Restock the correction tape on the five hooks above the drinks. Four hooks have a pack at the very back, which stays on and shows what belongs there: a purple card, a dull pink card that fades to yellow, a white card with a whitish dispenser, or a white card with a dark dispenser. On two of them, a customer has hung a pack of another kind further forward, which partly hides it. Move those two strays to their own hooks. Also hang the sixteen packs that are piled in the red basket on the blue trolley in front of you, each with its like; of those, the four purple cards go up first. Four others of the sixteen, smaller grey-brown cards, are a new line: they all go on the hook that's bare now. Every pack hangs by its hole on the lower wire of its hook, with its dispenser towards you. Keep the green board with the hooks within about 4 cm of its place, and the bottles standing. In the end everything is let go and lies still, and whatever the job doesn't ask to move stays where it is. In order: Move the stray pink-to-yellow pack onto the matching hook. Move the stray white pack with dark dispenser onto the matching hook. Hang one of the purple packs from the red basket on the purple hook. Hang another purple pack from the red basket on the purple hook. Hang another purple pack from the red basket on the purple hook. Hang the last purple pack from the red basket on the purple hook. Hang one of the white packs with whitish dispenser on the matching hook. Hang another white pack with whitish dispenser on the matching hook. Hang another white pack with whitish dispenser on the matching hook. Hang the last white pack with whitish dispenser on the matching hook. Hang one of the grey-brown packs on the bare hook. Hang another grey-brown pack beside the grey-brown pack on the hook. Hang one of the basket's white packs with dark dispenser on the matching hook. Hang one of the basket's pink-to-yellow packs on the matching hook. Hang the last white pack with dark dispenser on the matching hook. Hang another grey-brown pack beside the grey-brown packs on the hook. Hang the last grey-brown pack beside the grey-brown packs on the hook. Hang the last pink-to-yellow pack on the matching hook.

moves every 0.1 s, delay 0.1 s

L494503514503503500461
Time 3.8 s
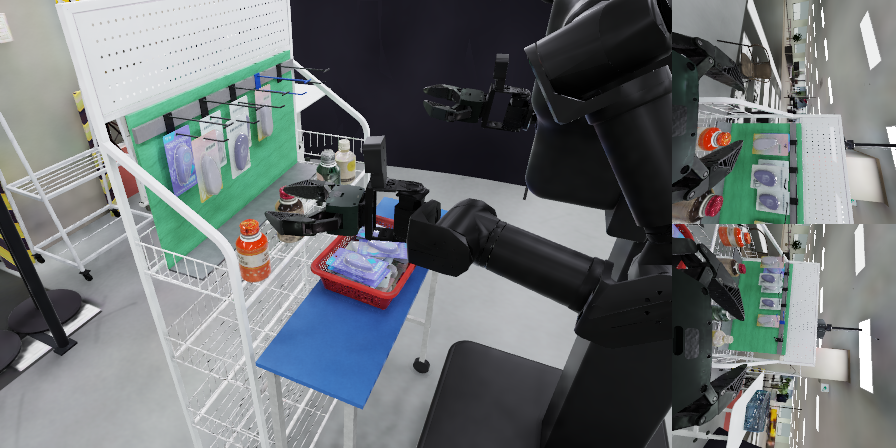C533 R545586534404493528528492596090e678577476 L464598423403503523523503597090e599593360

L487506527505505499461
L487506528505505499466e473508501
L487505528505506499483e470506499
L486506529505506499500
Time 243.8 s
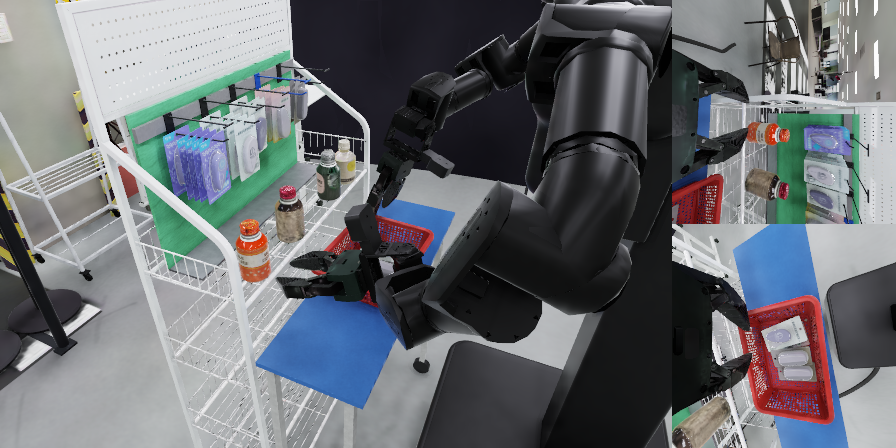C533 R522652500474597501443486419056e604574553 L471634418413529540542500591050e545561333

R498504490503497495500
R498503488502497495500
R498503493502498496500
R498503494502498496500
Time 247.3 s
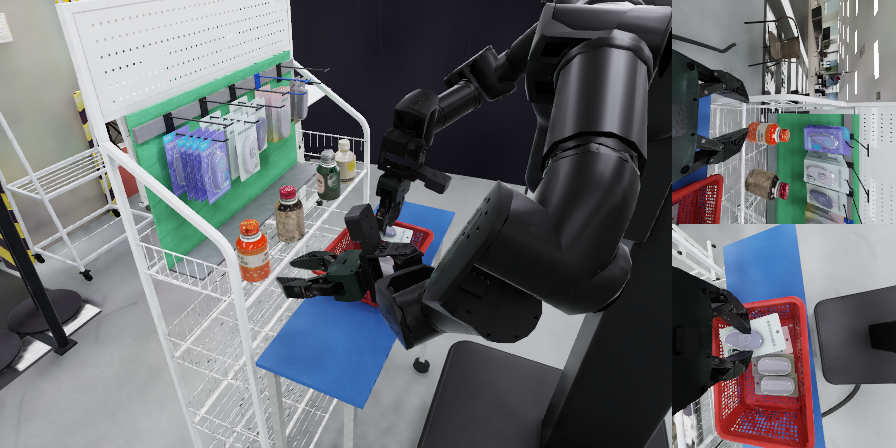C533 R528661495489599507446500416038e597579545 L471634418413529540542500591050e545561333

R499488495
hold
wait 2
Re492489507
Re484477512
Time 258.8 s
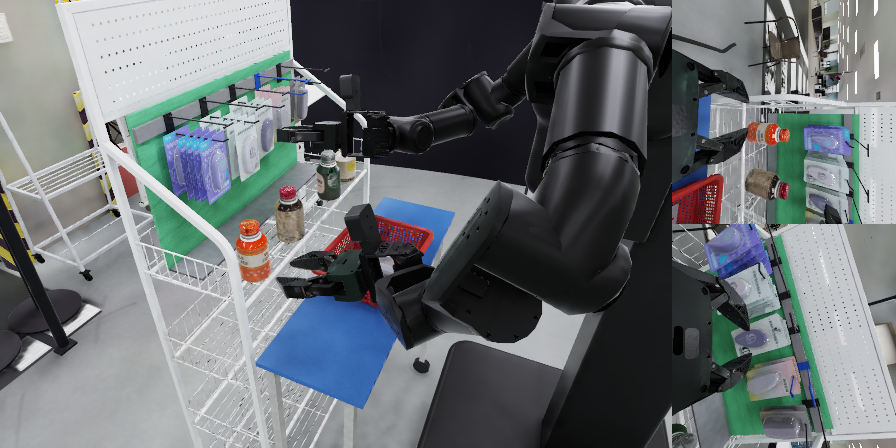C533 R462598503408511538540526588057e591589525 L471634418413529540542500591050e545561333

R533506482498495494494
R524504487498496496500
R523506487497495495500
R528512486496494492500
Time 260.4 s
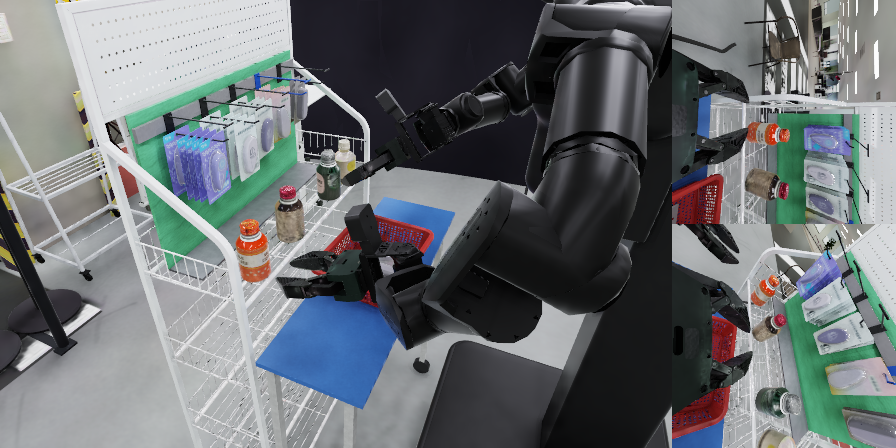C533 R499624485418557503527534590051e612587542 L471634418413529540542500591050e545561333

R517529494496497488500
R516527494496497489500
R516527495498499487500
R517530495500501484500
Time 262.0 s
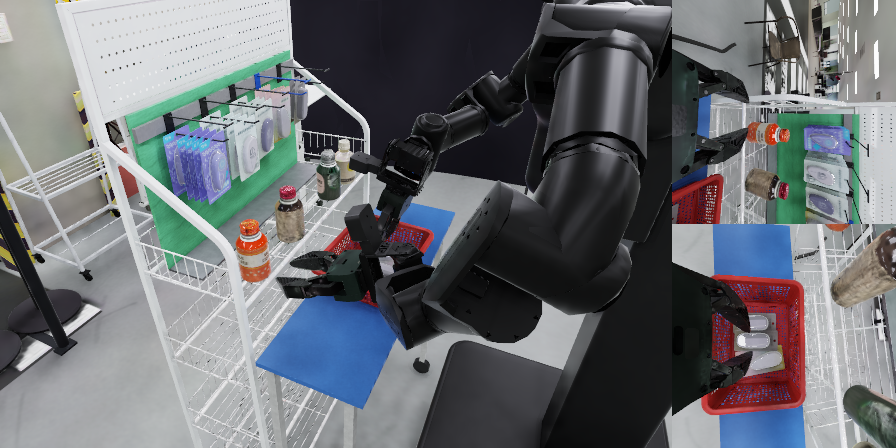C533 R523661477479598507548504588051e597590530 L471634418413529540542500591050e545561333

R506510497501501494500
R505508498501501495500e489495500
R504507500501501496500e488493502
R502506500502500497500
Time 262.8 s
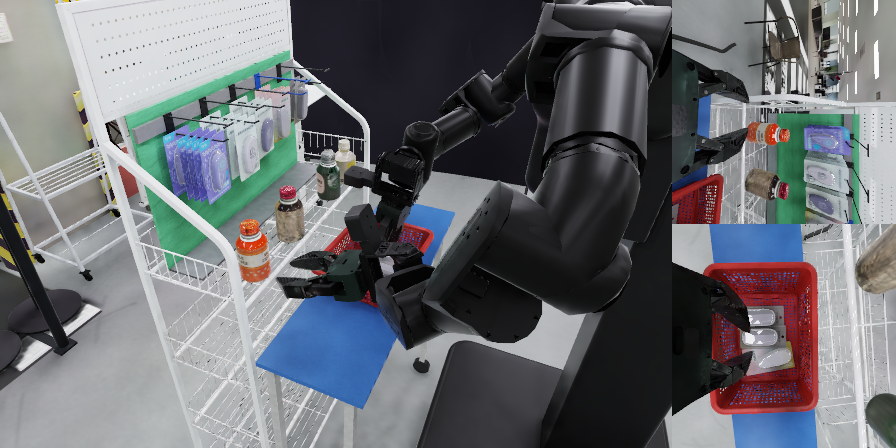C533 R526667475492599510550495586051e591588527 L471634418413529540542500591050e545561333

R499499502
hold
hold
hold
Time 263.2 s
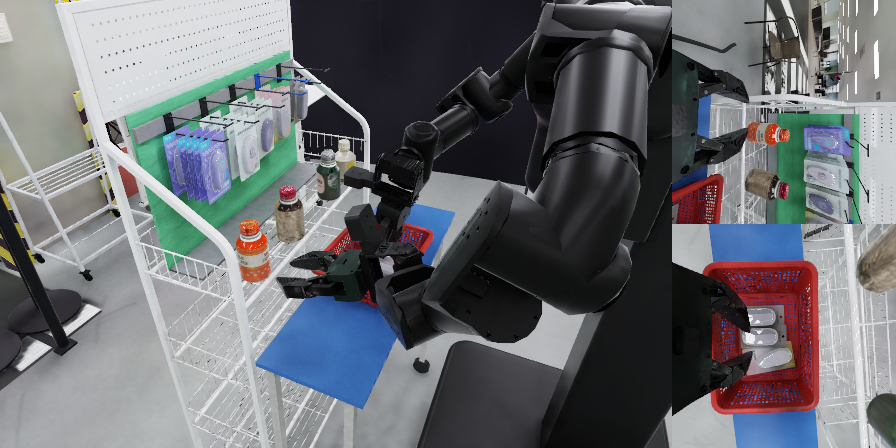C533 R526667475492599511550494586051e589587528 L471634418413529540542500591050e545561333

hold
R499503501498499500500
R498506502497499499500
R498507504497500498500
R497506503497500499500e492491507
R497506503497500499500e491490508
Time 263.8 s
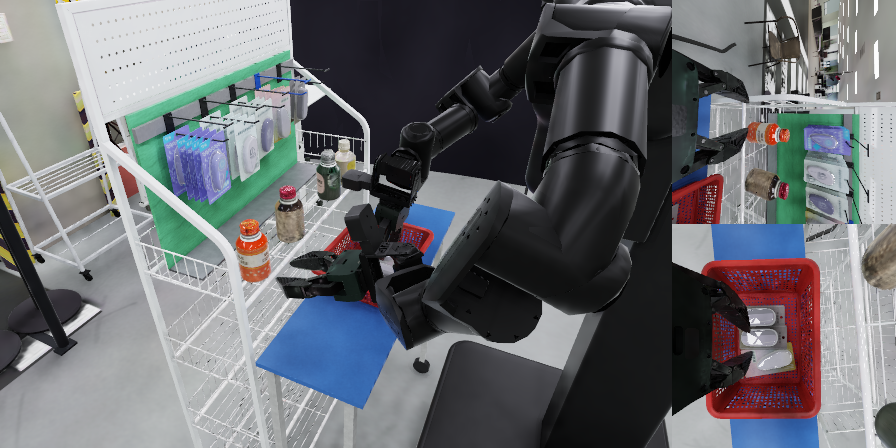C533 R526669475494600506549498587051e589587528 L471634418413529540542500591050e545561333

R497507506498500499500
R498507504
R500507504498500499500
R499506502497499499500e494493504
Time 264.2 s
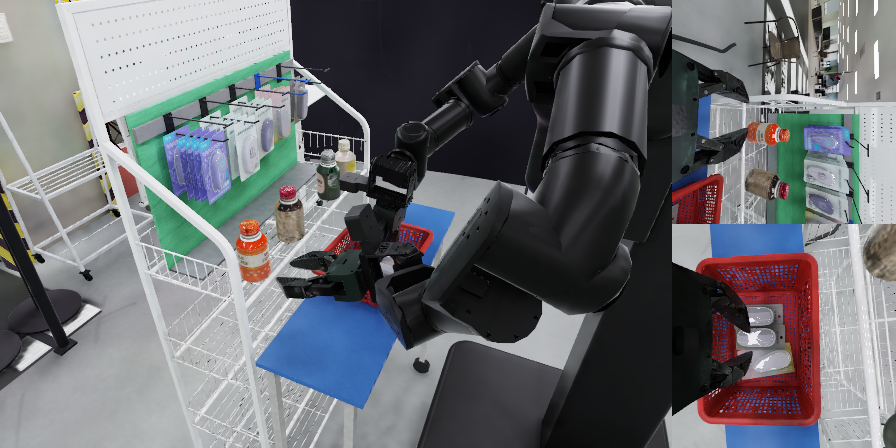C533 R525672476495600503549500587051e587584530 L471634418413529540542500591050e545561333

R498507503498500499500e493492504
R497507505499500499500
R499508503498500499500
R499506502498500499500
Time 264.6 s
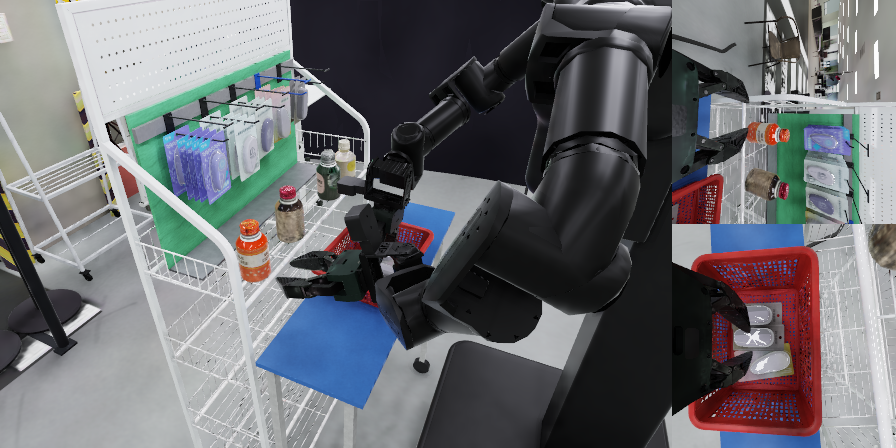C533 R525674477496600499549503587051e585582531 L471634418413529540542500591050e545561333

R500506501
R499506500
R500507500
R500508500
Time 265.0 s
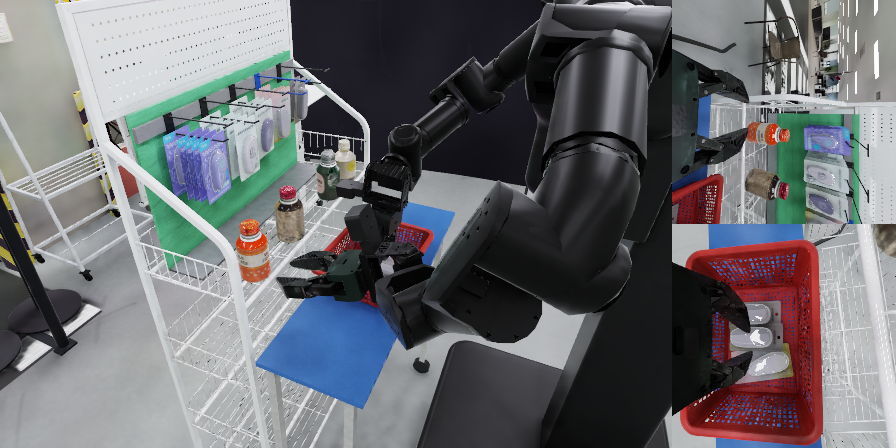C533 R524677477497600498549504587051e584582531 L471634418413529540542500591050e545561333

R500509500
R501509499
R501508500
R501508500
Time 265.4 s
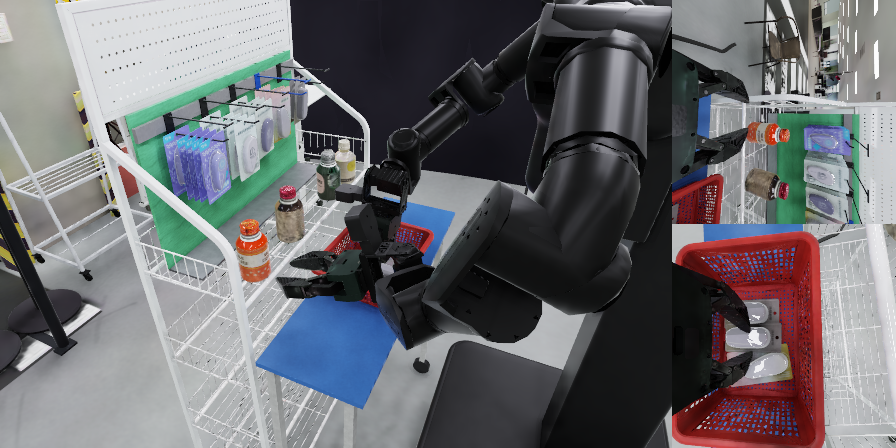C533 R524680477497600498549504587051e584583529 L471634418413529540542500591050e545561333

R501505500500499500473
R502503500500499500473
R501501500500500500479
R501501500500500499487
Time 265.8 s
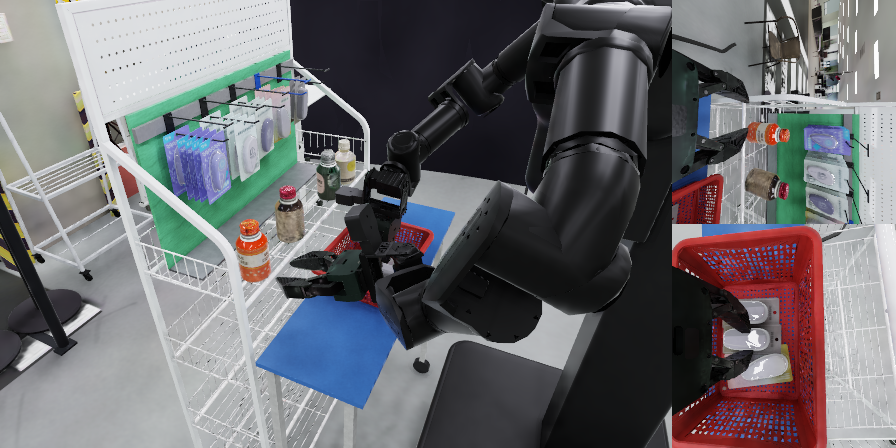C533 R524681477496600497548504587037e584583529 L471634418413529540542500591050e545561333

R501501500500500499487
R501501501500500500487
R501498500
R501495500
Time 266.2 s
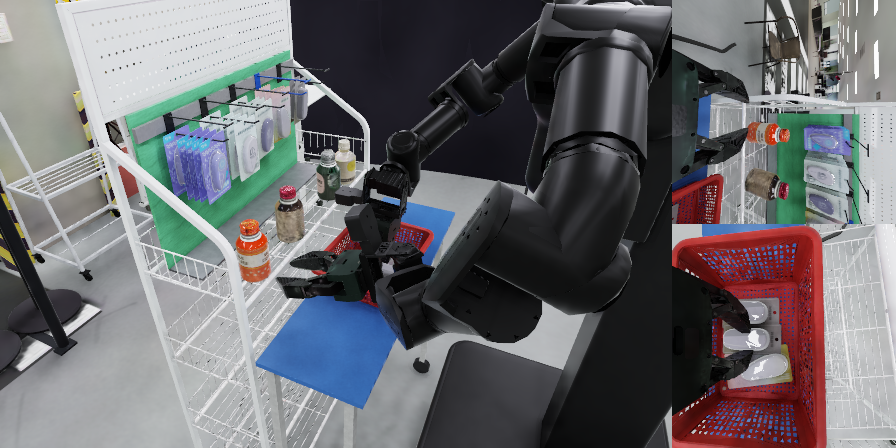C533 R524681477497600497548504587037e584583529 L471634418413529540542500591050e545561333

R500492500
R499491500
R498491500
R497491499e496494505
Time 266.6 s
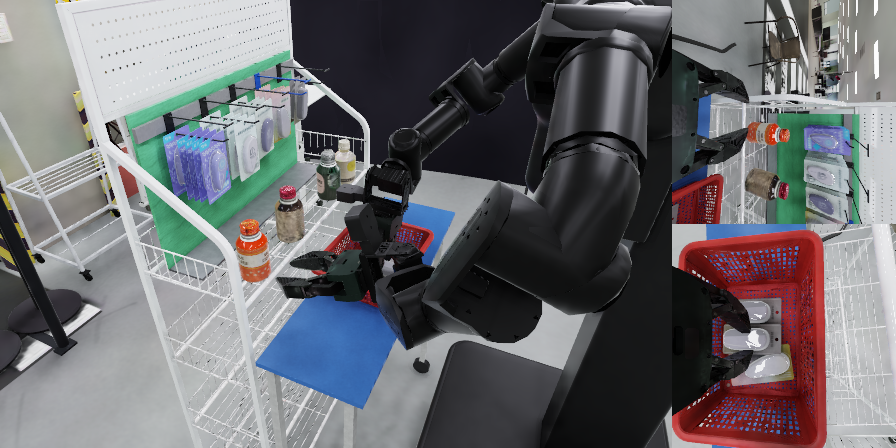C533 R525679477497600498548503588037e584583530 L471634418413529540542500591050e545561333

R497491500e496494505
R498491501
R500492500
R498491499
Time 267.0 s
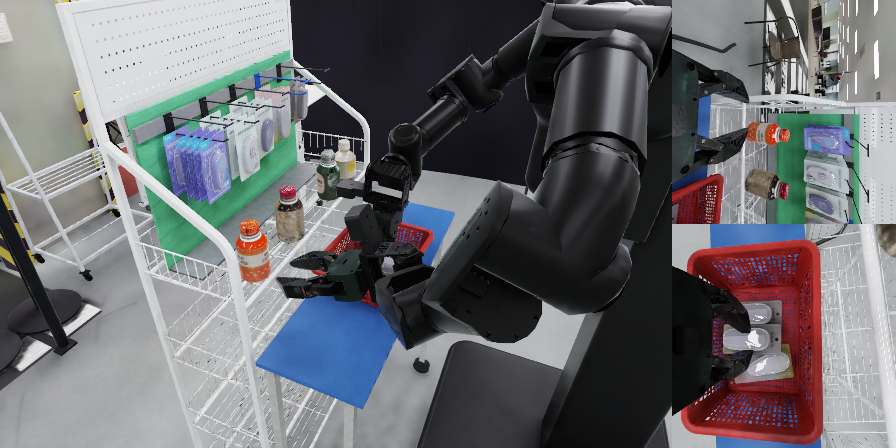C533 R525676477497600498548503588037e584581532 L471634418413529540542500591050e545561333

R497490500
R497491500
R498495500
R498498500
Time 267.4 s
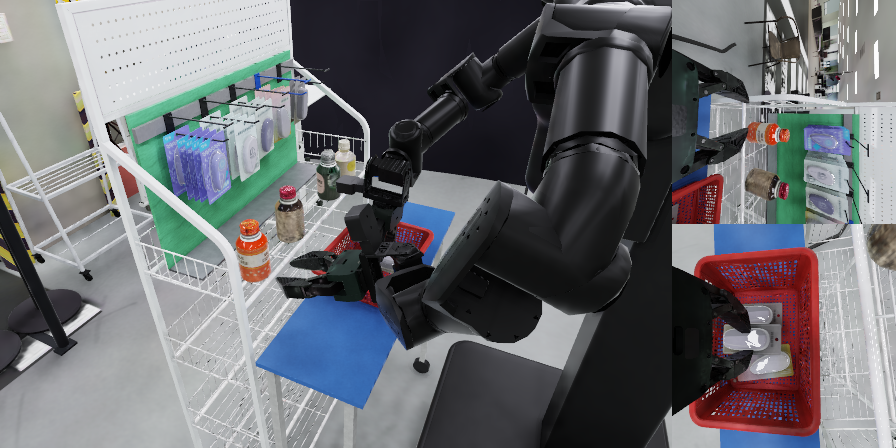C533 R525673477497600498548504588037e584581533 L471634418413529540542500591050e545561333

R498499501
R498498500
R498498500
hold
hold
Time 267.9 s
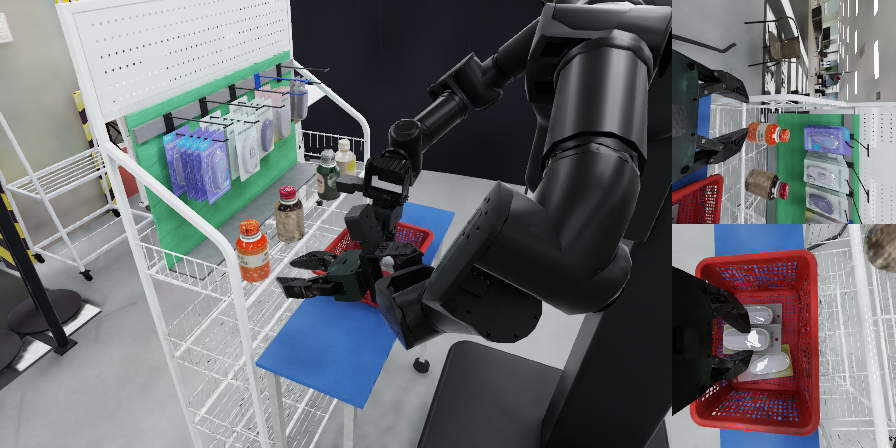C533 R524673477497600497548504587037e584580534 L471634418413529540542500591050e545561333

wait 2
R497482513504499507490
R494463527507499515490
R492454530508498518490
R493452526507497518490
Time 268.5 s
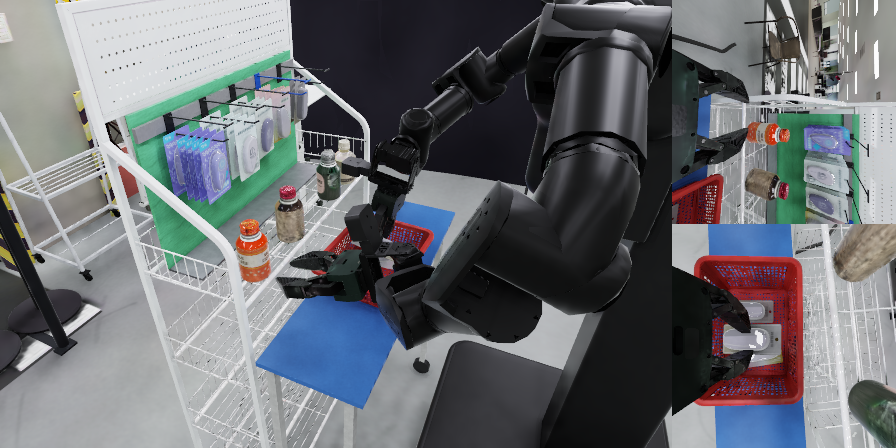C533 R522664486484598505548503588037e589578541 L471634418413529540542500591050e545561333

R493453526507497519490
R493453529508498518490
R494454527508498518490e518478526
R493454528508498518490e519476525
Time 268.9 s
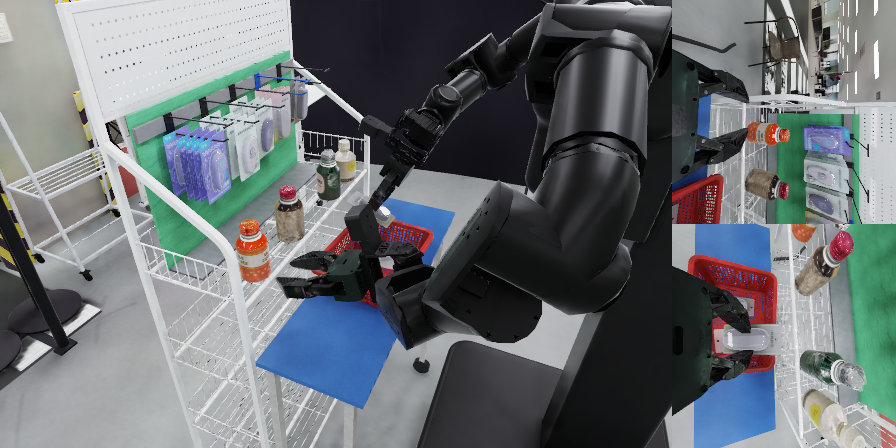C533 R518644499458589516544505590037e599572552 L471634418413529540542500591050e545561333

R495455529508497517490
R495454529508497518490
R495455529508498518490
R495456528508498517490
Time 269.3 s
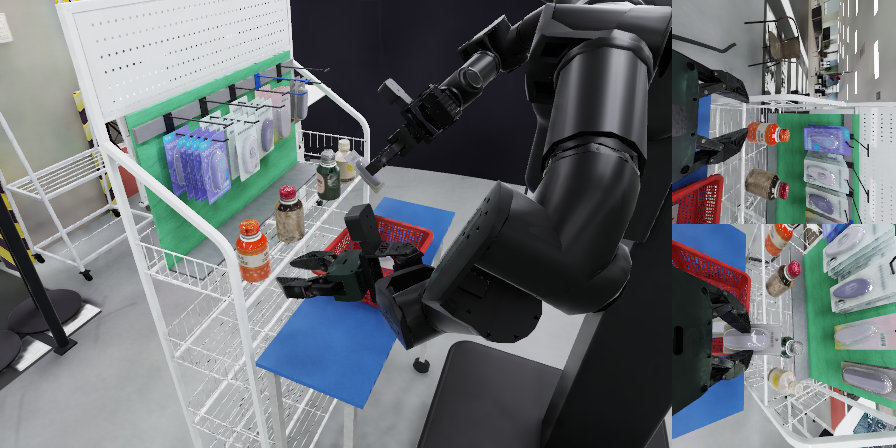C533 R515625512435572524540505591037e608563561 L471634418413529540542500591050e545561333

R494456529508498517490
R493457530508498517490
R488462532508498517490
R484467534509498518490
